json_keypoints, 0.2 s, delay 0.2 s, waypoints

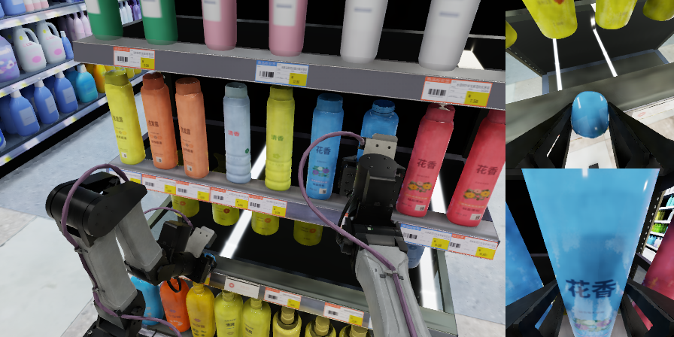R 338 -198 375, 100 -1 -1, -1 -100 0, 61. L 285 174 14, 73 -19 -65, -25 -97 1, 45. Camera -325 -160 765, 80 26 -55, 31 -95 0
{"right": {"points": [218.4, -196.9, 376.8, 338.7, -157.7, 375.2, 338.0, -238.2, 375.0]}, "left": {"points": [196.6, 197.4, 92.4, 276.8, 143.1, 14.6, 292.7, 205.6, 14.1]}}

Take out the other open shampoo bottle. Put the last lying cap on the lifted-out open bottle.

{"right": {"points": [214.4, -195.7, 381.6, 334.1, -174.7, 376.1, 334.4, -214.7, 376.4]}, "left": {"points": [180.2, 194.9, 107.9, 257.6, 164.2, 20.8, 262.6, 183.8, 20.7]}}
